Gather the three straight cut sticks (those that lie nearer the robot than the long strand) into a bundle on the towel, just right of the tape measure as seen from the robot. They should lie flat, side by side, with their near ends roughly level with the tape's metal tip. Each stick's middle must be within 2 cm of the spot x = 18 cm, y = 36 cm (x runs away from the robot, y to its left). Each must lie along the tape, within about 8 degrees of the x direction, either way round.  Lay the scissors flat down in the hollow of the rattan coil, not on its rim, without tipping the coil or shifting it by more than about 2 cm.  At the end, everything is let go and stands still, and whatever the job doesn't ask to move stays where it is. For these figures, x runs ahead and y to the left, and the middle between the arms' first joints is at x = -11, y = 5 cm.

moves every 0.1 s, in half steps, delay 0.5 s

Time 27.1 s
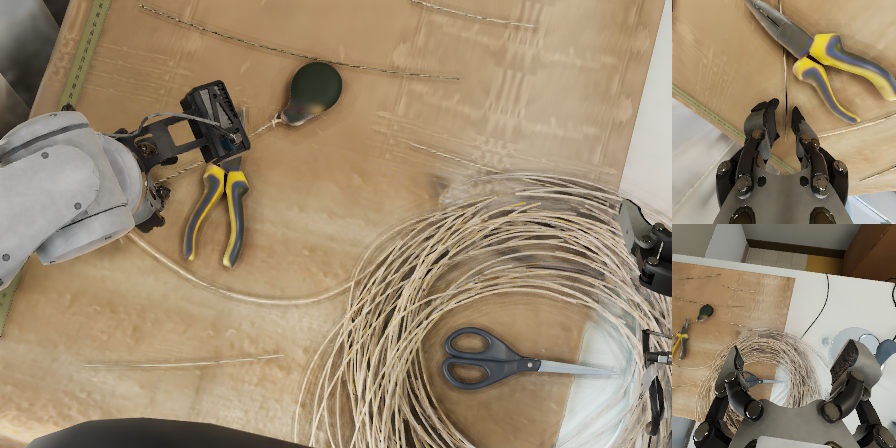C577 R572711302507560580600500491121e555706181 L458768321512595527542520411015e392682256

L500506496
L500506496
L500506496
L500506496
L500506496
L500506496
L500506496
L500506496
L500506496497500499495
L500506496497500499495
L498506496500498500493
L497504499500498500494
L498504496498500501495
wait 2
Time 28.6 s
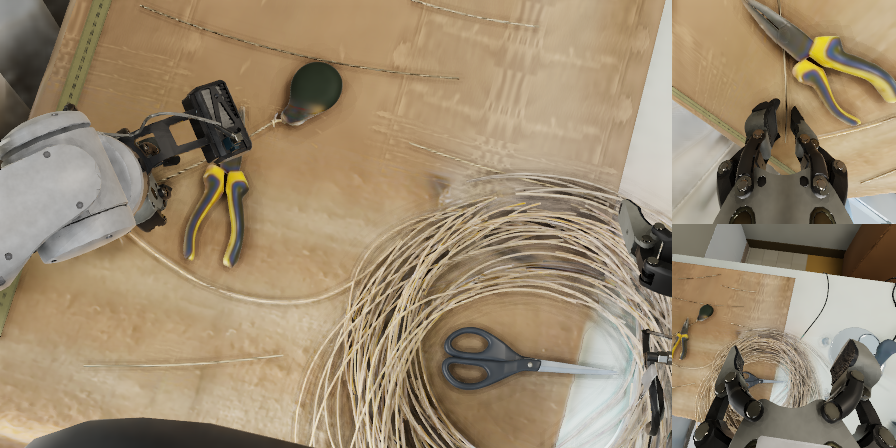C577 R572711302507560580600500491121e555706181 L458768321513595527542519411009e392682256

hold
L497498499
L499494498
L483494496
L471494497
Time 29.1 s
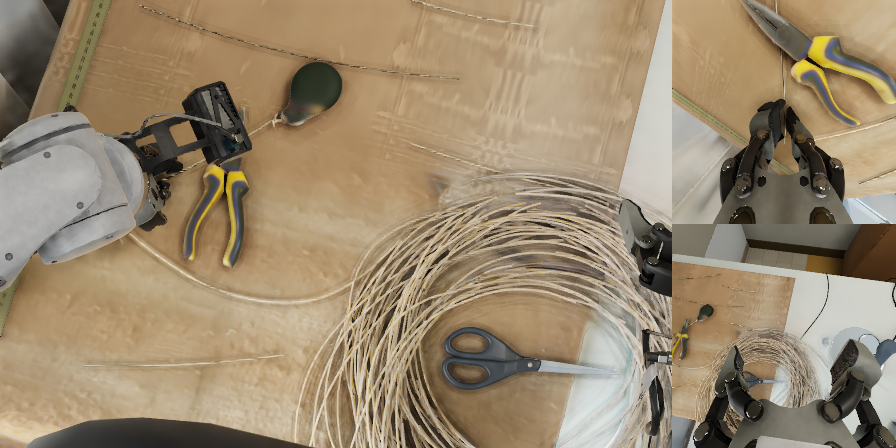C577 R572711302507560580600500491121e555706181 L458769321512596526542519411001e391682255

L462494497
L463494496
L463494496
L462492497
L471454513
L481416526
L497430529
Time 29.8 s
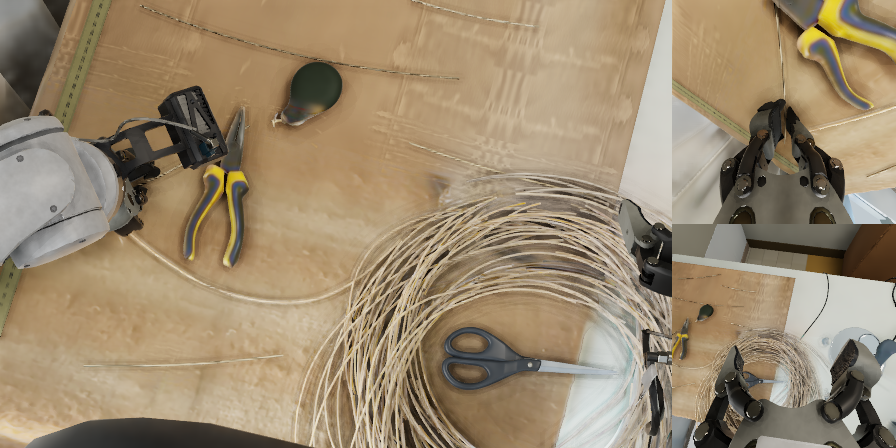C577 R572711302507560580600500491121e555706181 L451769319512596526542519411001e387679254

L503470518
L505494502
L505494502
L505494502
L505494502
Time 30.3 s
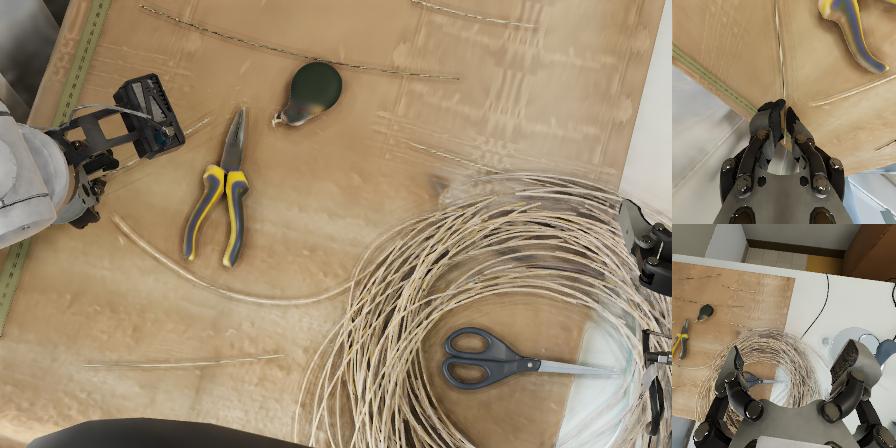C577 R572711302507560580600500491121e555706181 L444759321512596526543519412001e381675253

L503496503
L502496504
L502496504
hold
hold
hold
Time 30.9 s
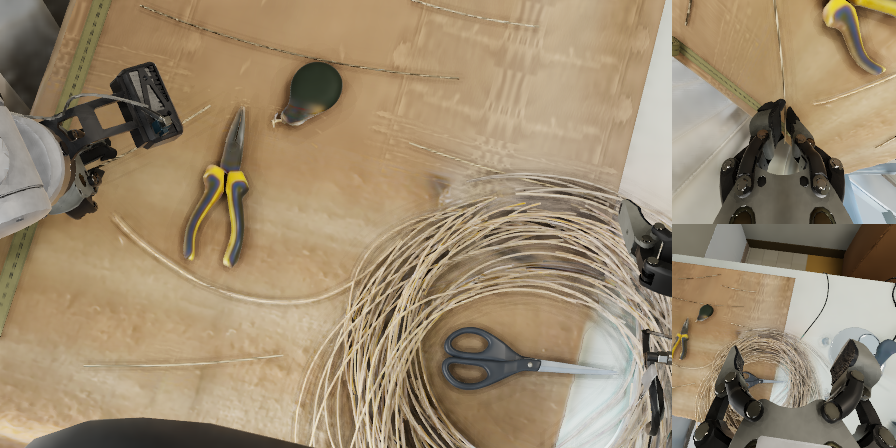C577 R572711302507560580600500491121e555706181 L444758321512596526542519411001e380674253

hold
L490502482500494500500
L482502464500490500500
L473506442500482500500
L467506434500474500500
L467508427498472501500
L467508427496474502500
L467506427498474501500
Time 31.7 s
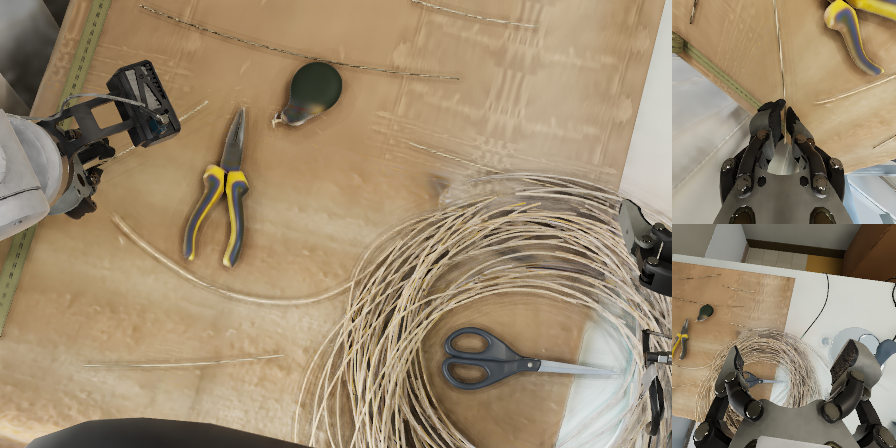C577 R572711302507560580600500491121e555706181 L443758319512595527546519413001e378673251

L467506429498472501500
L471506432498472501500
L474506439498474501500
L484504463498484501500
L488508472498484501500e499508477
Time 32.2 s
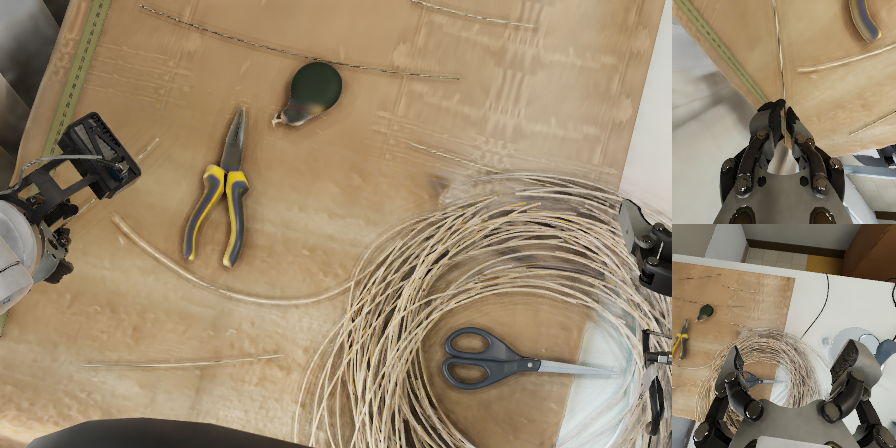C577 R572711302507560580600500491121e555706181 L435758304504595530566520427001e371669243

L486510473500476500500e502512475
L492516471499472498500
L495516483499472498500
L497516488497470499500
L498516490498470501500
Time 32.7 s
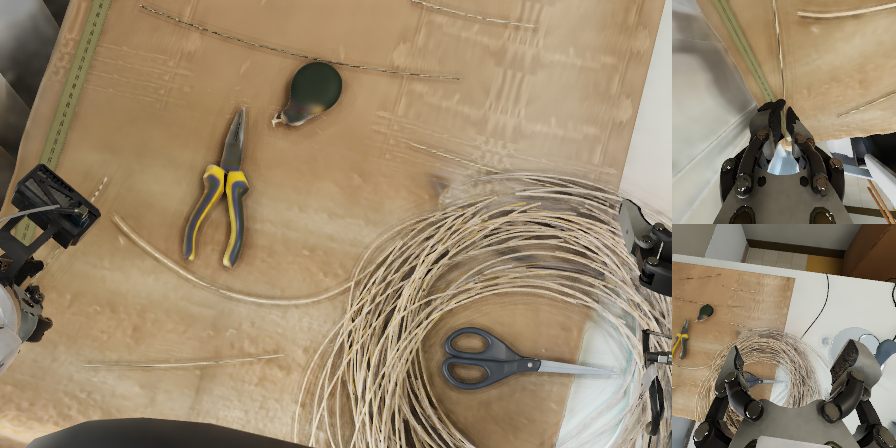C577 R572711302507560580600500491121e555706181 L429760292497595530581520445001e368667236

L499516494500480500500
L500516496500486500500
L498518494500492500500e514524477
L500518496e513522475
L499512494
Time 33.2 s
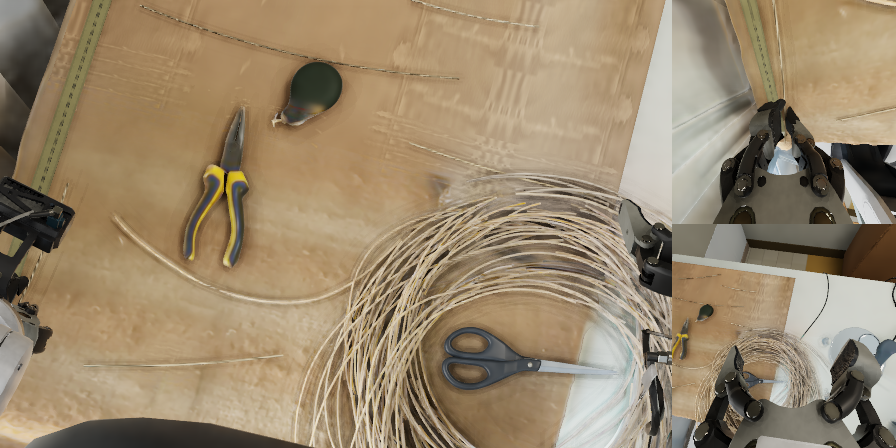C577 R572711302507560580600500491121e555706181 L427763289490596528592520465001e370671233

L498512496
L499514498
L499512498
L500506496e508510488
L501504497e506510489
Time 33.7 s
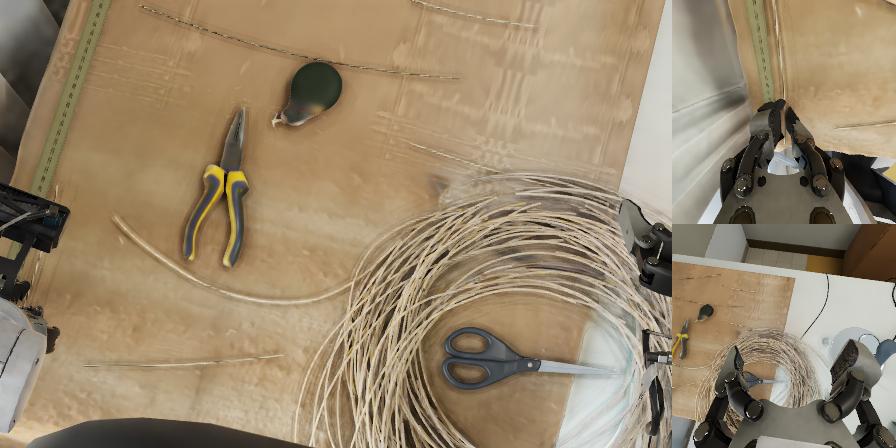C577 R572711302507560580600500491121e555706181 L427766288489595528594520470001e373676230

L500504496
hold
hold
L499500498498500501514
L499500498498500501514
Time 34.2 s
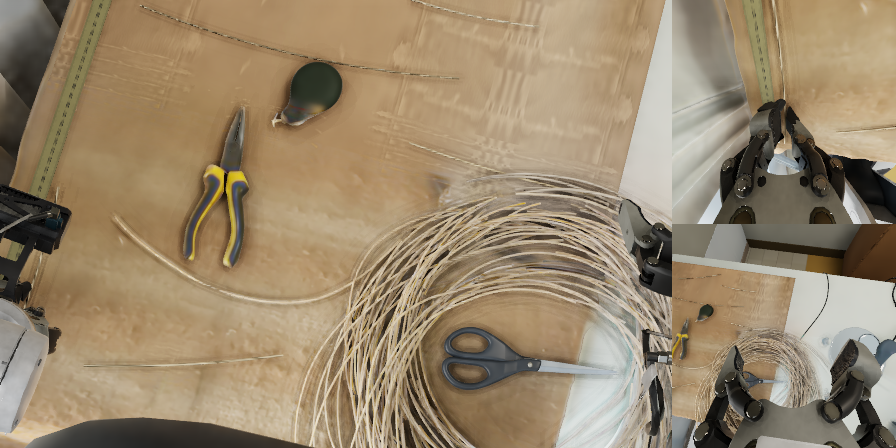C577 R572711302507560580600500491121e555706181 L427767288489595528594520470001e373677228

L501480502500500500511
L502462499
L517450510502508499500
L531450517500514500500e503500516
L550466526500518500500e519518524
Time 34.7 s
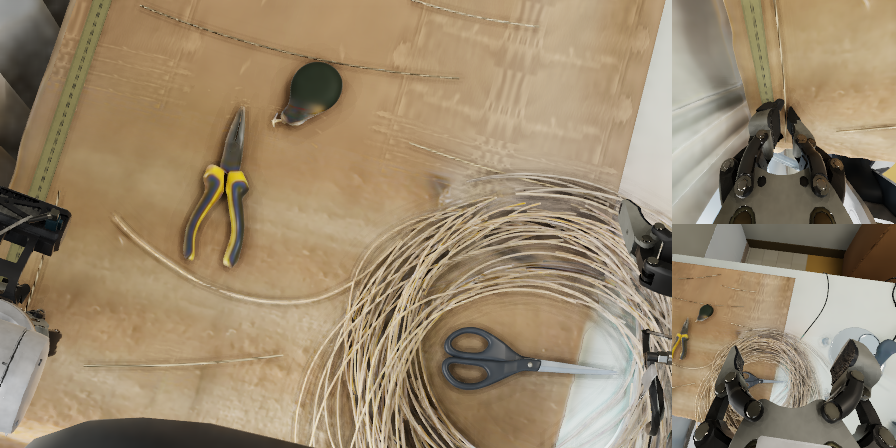C577 R572711302507560580600500491121e555706181 L427767288488596527594520471013e373677229

L564484532502520499500
L569496529502522499500
L567498530500522500500
L567498530500522500500
L568496532503522501500
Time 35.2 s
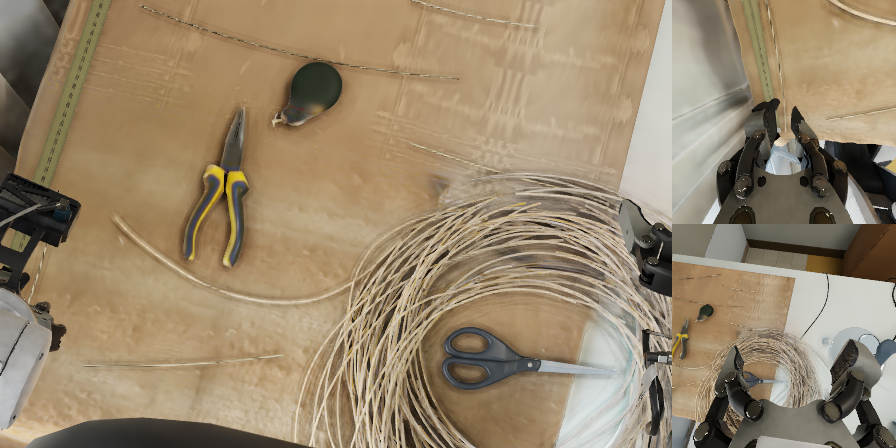C577 R572711302507560580600500491121e555706181 L432758290490596528591520463014e374677232

L567496530501522502500e539512551
L567498530500522500500e538508553
L566496533500522500500
L567498530500522500500
L567498530500522500500
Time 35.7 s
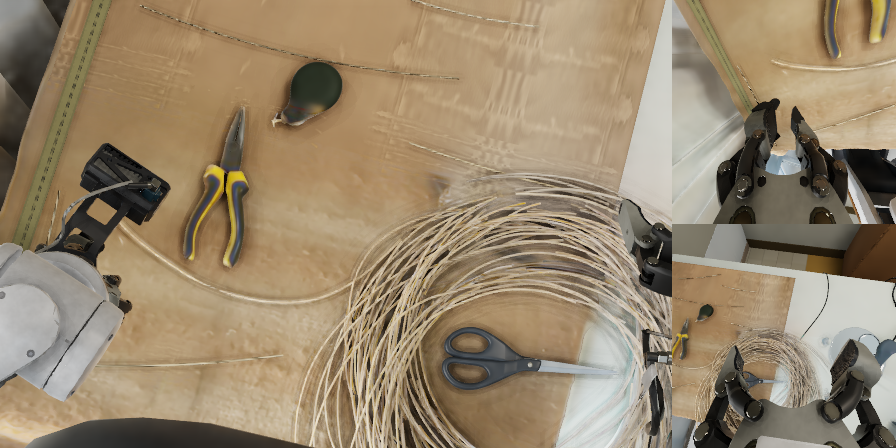C577 R572711302507560580600500491121e555706181 L449758297496595530581521446014e384684240

L565498531503520501500
L565496531503520501500
L567498530500522500500e545494548
L566496533500522500500e545490550
L564496533503522501500
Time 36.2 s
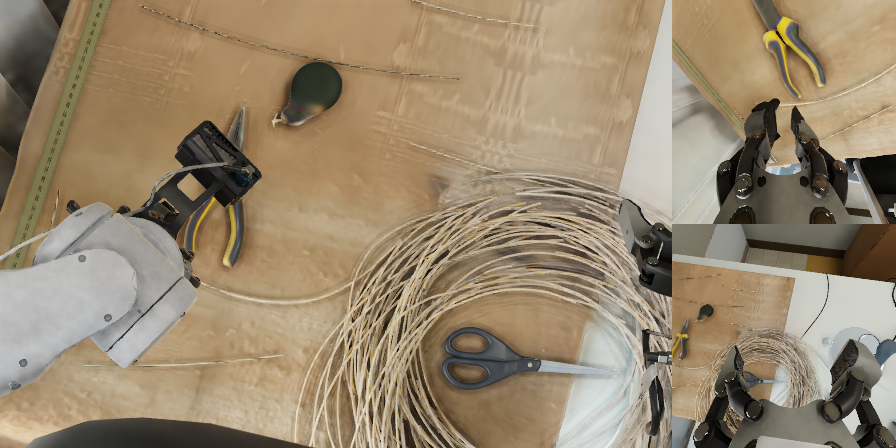C577 R572711302507560580600500491121e555706181 L466758304502595530569521430014e394687251

L567496530503522501500
L566498528500522500500
L565496531500520500500
L564498532501520502500
L565498529501522502500e554482535
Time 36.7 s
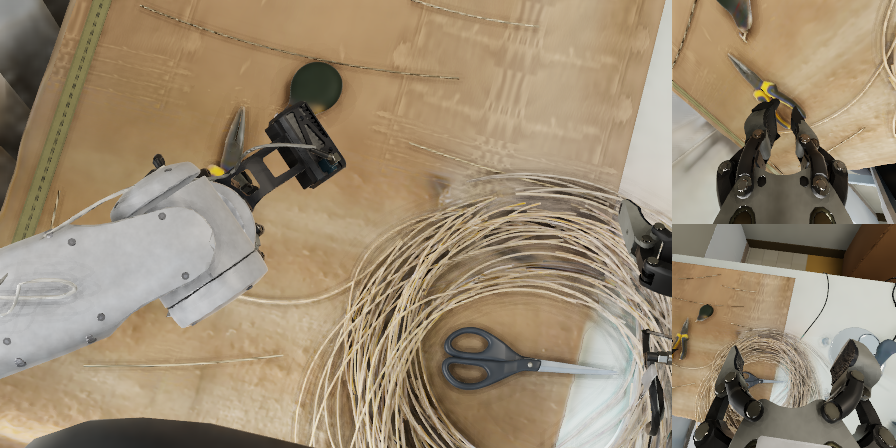C577 R572711302507560580600500491121e555706181 L482757312507595530554522419014e406687260

L565498529500522500500e555478533
L565498529503522501500
L566500526503520501500
L568504521501520502500
L566506522501520502500
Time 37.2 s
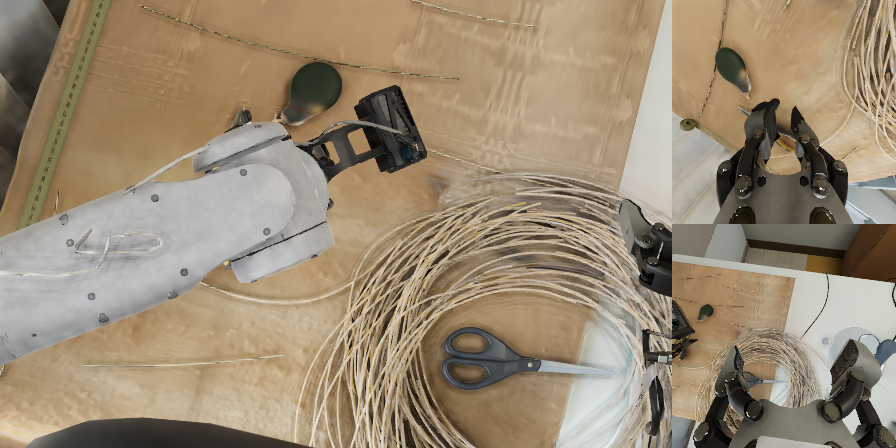C577 R572711302507560580600500491121e555706181 L500758319513595528535522409014e421685267

L559508516500522500500
L551508513503522501500
L540508511503520501500
L534506507501520502500
L520504507501520502500
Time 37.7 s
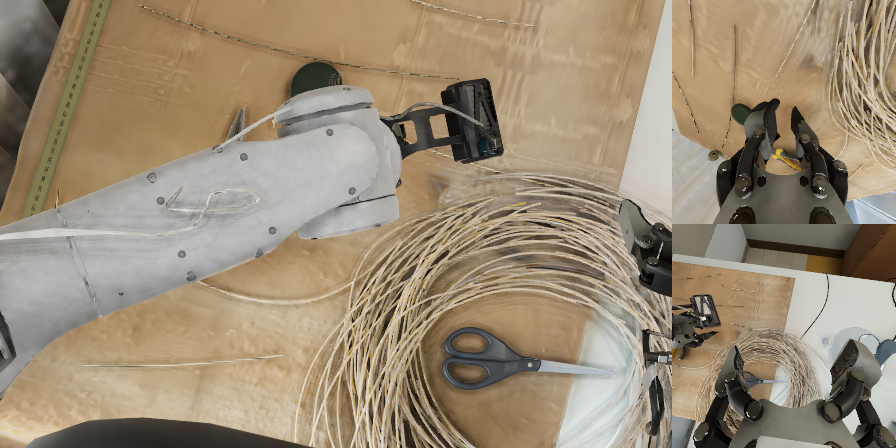C577 R572711302507560580600500491121e555706181 L516759324518595526519523404014e434681272

L516502506503522501500
L511502506503522501500
L511502506501520502500
L513500505501520502500
L513500505503522501500
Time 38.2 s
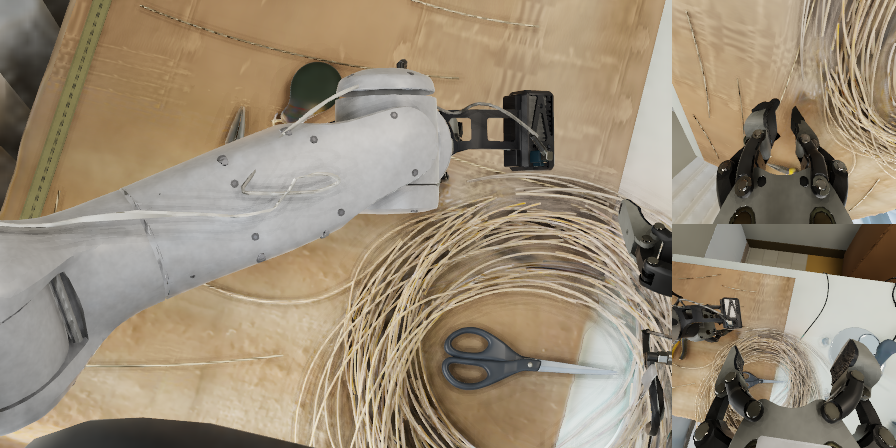C577 R572711302507560580600500491121e555706181 L526761325523595522500523403014e445677273

L506500504503512501500
L504502505501512502500
L511502504500518500500
L507498506503512501500
L505500507503506501500
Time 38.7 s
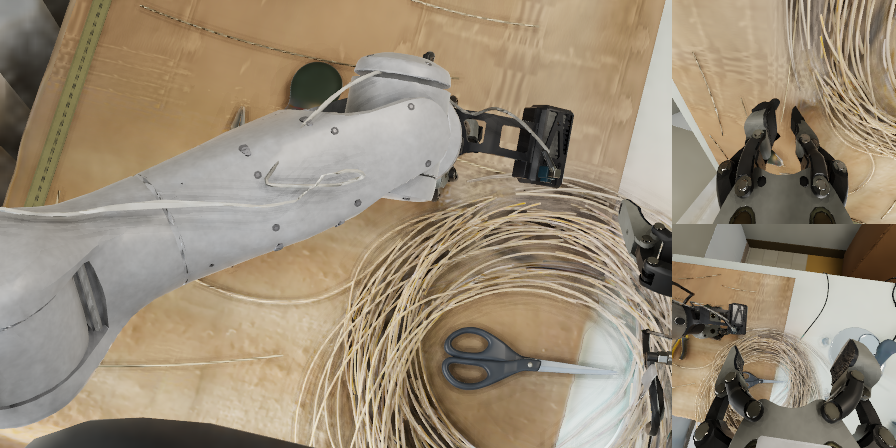C577 R572711302507560580600500491121e555706181 L530762325527594518481524405014e449674275

L510502502500506500500
L508500503
L502498504
hold
hold
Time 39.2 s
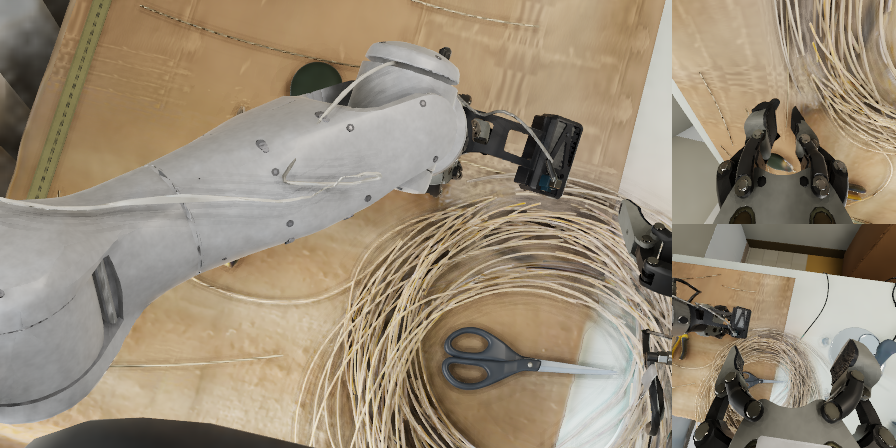C577 R572711302507560580600500491121e555706181 L531762326529594516472525407014e452671275

hold
L494504502
L494510502
L493516503
L494516501
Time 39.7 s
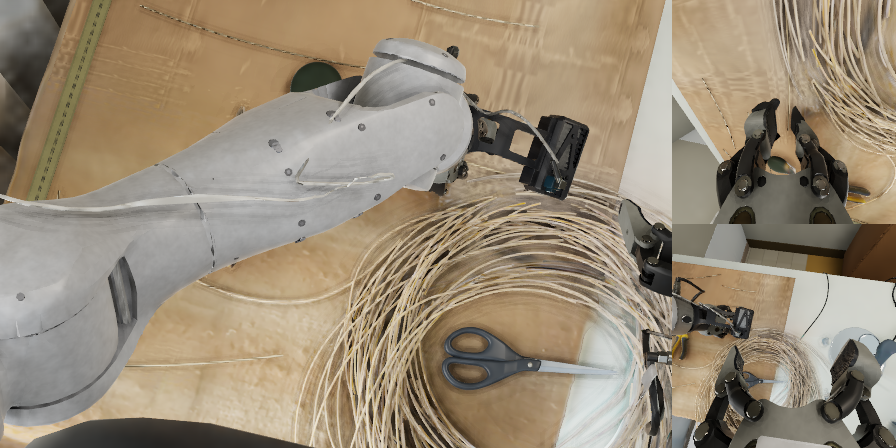C577 R572711302507560580600500491121e555706181 L532763326529594515470524408014e455671274

L497510499
L497510499
L498512501
L497510499
L499510498
L500514500
L500512500
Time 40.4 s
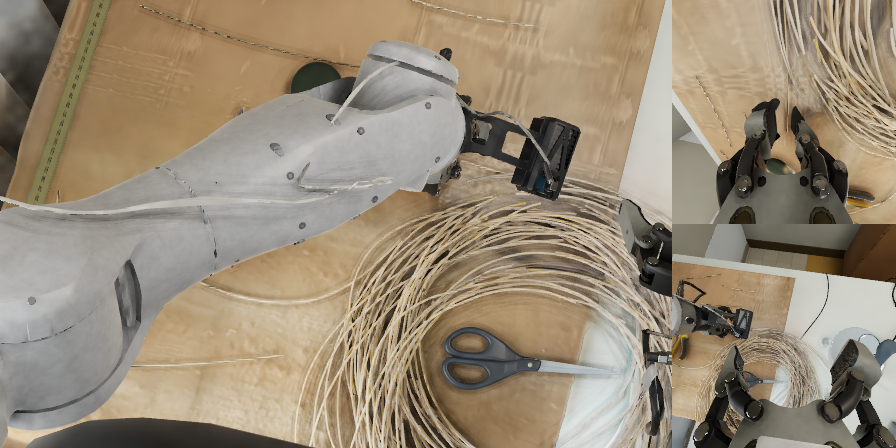C577 R572711302507560580600500491121e555706181 L531765327529594515470524408014e456671274

L500504500
hold
hold
hold
L499506498501500502495
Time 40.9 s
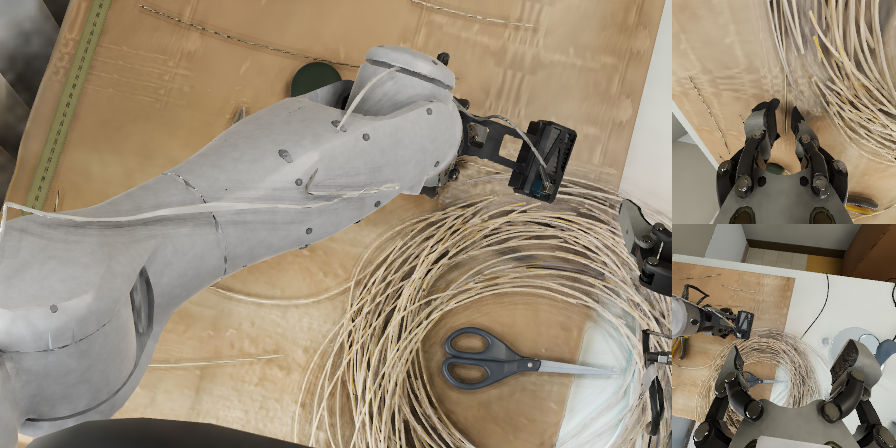C577 R572711302507560580600500491121e555706181 L531768327529594515470524408014e458671273

L499508498501500502495
L497508499500500500493
L496506500500500500495
L494506501500500500495
L494504502
L494504502
L494504501
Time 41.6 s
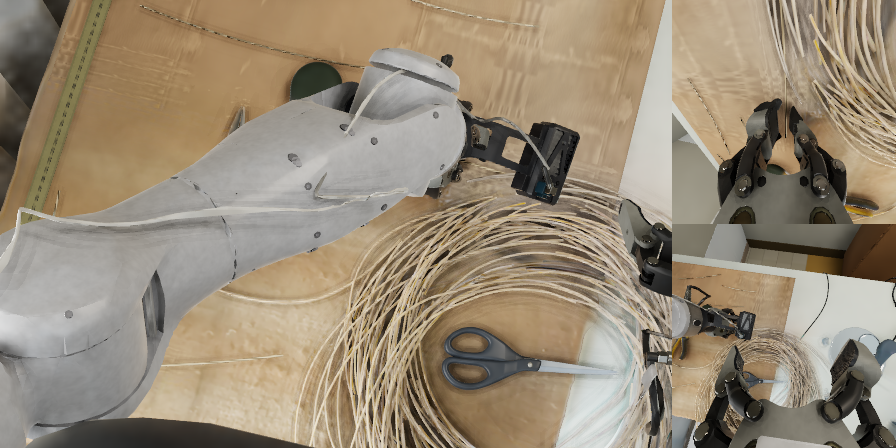C577 R572711302507560580600500491121e555706181 L532768326529594516470525408004e459670272

L494498501
L494496501501498502504
L487496510
L483496516
L473496523
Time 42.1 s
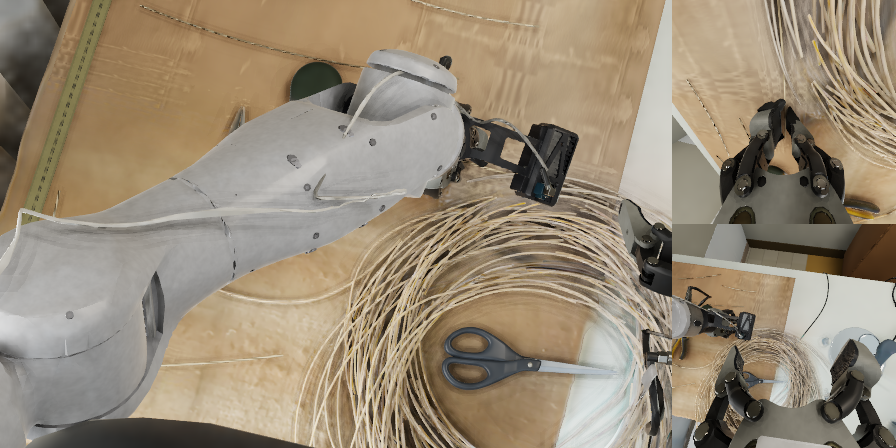C577 R572711302507560580600500491121e555706181 L532769327529594516469525408001e458671272

L472496525
L472492525
L470490526
L488454529
L508418529
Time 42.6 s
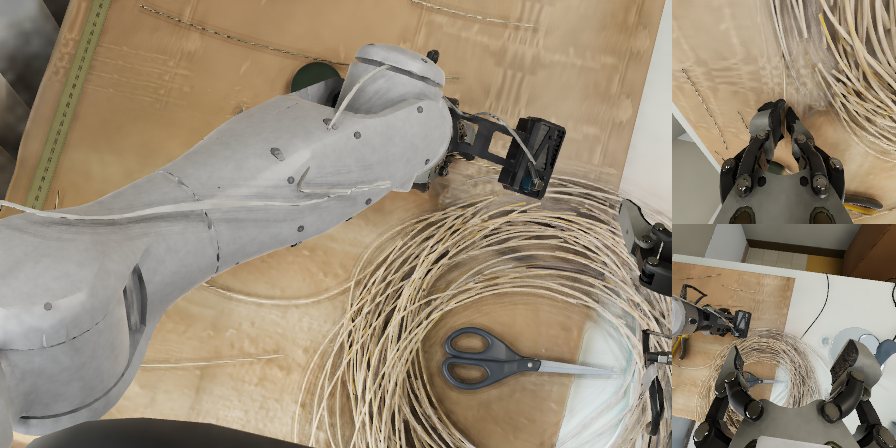C577 R572711302507560580600500491121e555706181 L527769329528595516470525408001e455671274

L520432522
L513472510
L504496498
L506496498
L506496498
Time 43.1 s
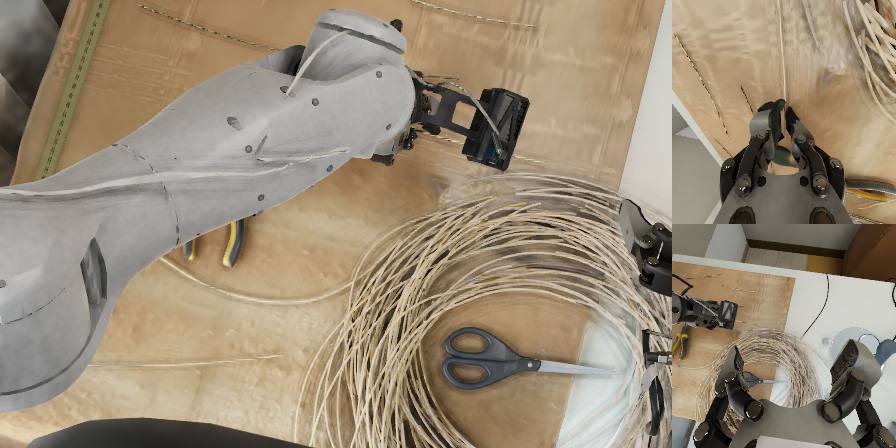C577 R572711302507560580600500491121e555706181 L521762335527595516470524408001e450670277

L506496499
L504496500
hold
hold
hold
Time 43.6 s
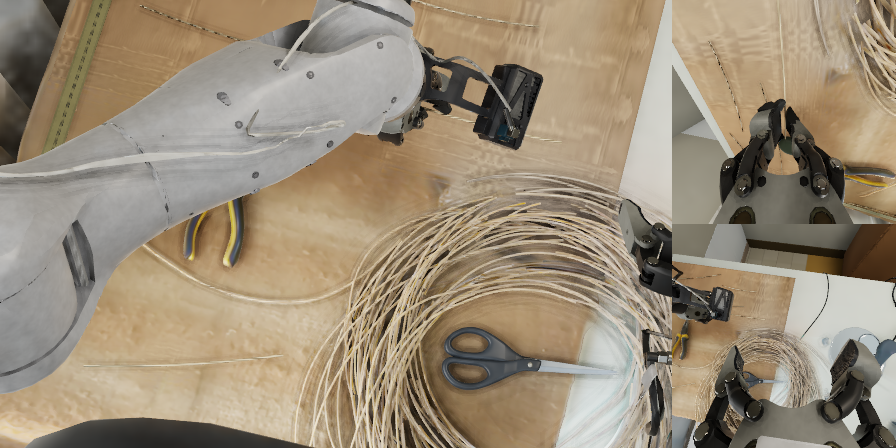C577 R572711302507560580600500491121e555706181 L522758336528594516470525408001e446669279

hold
L485500489500496500500
L467500479500492500500
L444506472498484501500
L437506466499478498500
L436506462499476498500
L433506461498476501500
L436504462498476501500
L436504462499476498500
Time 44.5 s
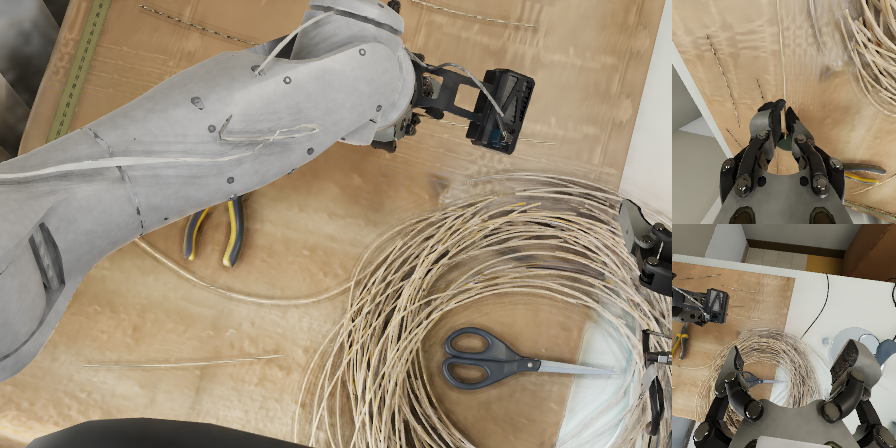C577 R572711302507560580600500491121e555706181 L516758333527594519478525406001e437672278

L435504460500476500500
L433506461498476501500
L435504460498476501500
L432504464498476501500
L433504461500476500500
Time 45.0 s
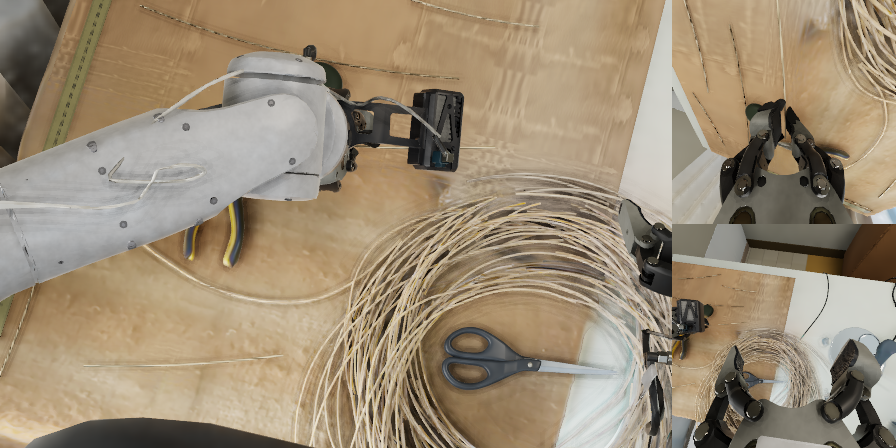C577 R572711302507560580600500491121e555706181 L500758324523594525500525403001e418678274

L434506463500476500500
L433506461498476501500
L432504464498476501500
L433504461500476500500
L433504461500476500500
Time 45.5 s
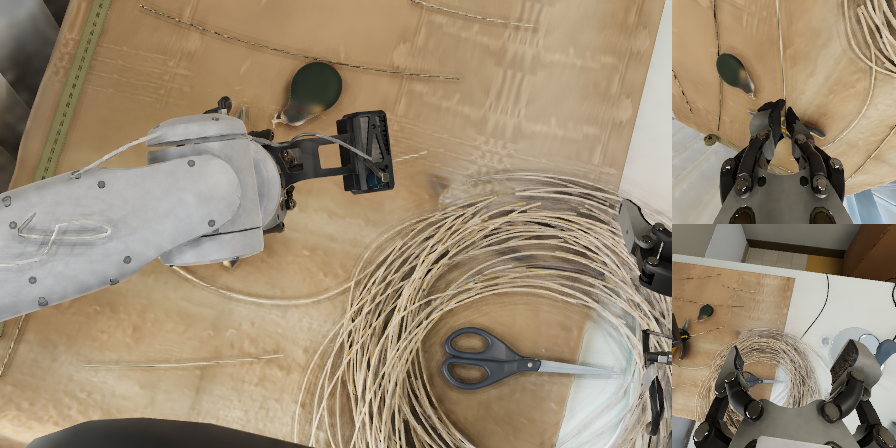C577 R572711302507560580600500491121e555706181 L486758316518594529520525405001e404680267

L433504461499476503500
L432504464499476503500
L433504461498476501500
L431504462500476500500
L433504461500476500500
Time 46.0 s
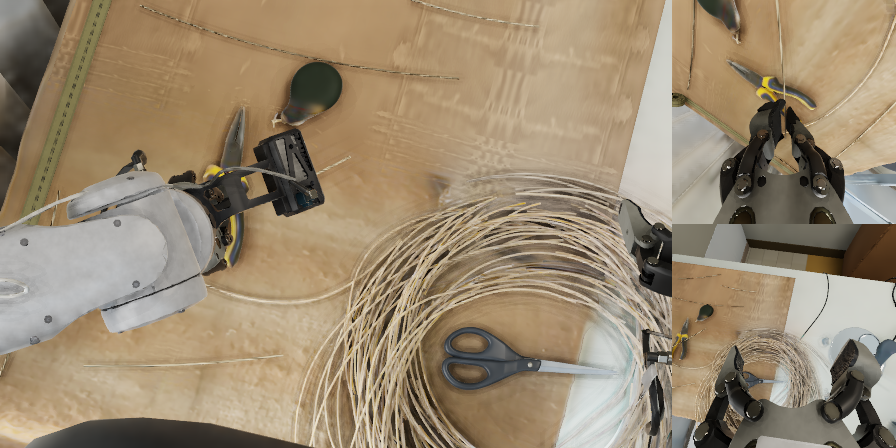C577 R572711302507560580600500491121e555706181 L471758307512594531540525412001e392679259

L433504461499476503500
L433502461499476503500
L433502461498476501500
L433504461498476501500
L434504463499476503500
